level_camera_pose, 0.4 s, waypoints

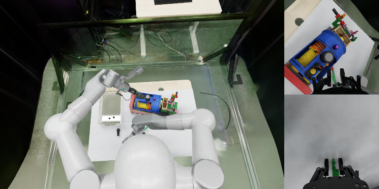R -34 1216 275, 0 100 0, -74 0 68, 21. L -22 969 459, 63 78 -1, 55 -45 -70, 20. Camera 1229, -2 90 43, 100 2 0
R492804319500600500426500568021 L494742365563578499555455430020

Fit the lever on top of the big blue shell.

R492797320500600500427500568022 L494742365563578499555455430026
